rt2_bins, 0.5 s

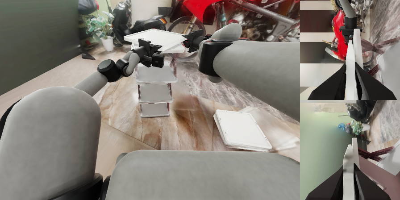R 727 -121 575, 84 55 1, 1 0 -100, 16. L 552 25 574, 65 -76 1, 1 0 -100, 16. Base. Camera 64 58 738, 70 2 -71, 2 -100 -1

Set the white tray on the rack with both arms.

0 128 129 132 127 126 128 125 128 128 129 128 126 129 123 128 128 128
